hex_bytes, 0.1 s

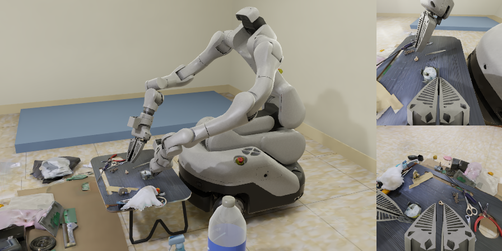R -284 803 1709, -33 85 -41, -78 0 63, 20. L -162 842 1632, -29 73 62, 91 0 42, 2. Base. Camera 872, 0 34 94, 100 0 0

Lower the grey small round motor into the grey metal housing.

7FF81D8088067F7804D10800800800800800800FFF800800800
